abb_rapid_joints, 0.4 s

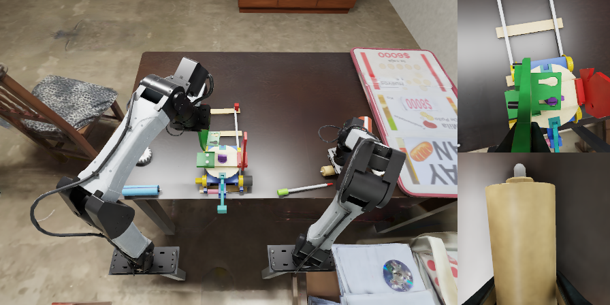R joints -26 110 69 -41 12 54, 313 -446 20, 3 -25 -97, -99 -15 1, 36. L joints -30 96 109 -77 -3 -22, 333 70 281, 40 -17 -90, -15 -98 12, 8. Camera -98 -2 843, 51 -2 -86, -2 -100 2
T_ROB_R: MoveAbsJ [-26.2,110.0,69.0,-40.9,12.4,53.9], vmax, fine, tool0;
T_ROB_R: g_MoveTo 35.6;
T_ROB_L: MoveAbsJ [-29.7,96.4,109.2,-77.4,-2.8,-21.9], vmax, fine, tool0;
T_ROB_L: g_MoveTo 7.9;

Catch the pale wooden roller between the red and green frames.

T_ROB_R: MoveAbsJ [-17.7,100.1,74.0,-54.1,13.7,49.6], vmax, fine, tool0;
T_ROB_R: g_MoveTo 0.0;
T_ROB_L: MoveAbsJ [-30.5,98.6,99.5,-78.5,-7.5,-28.8], vmax, fine, tool0;
T_ROB_L: g_MoveTo 0.0;
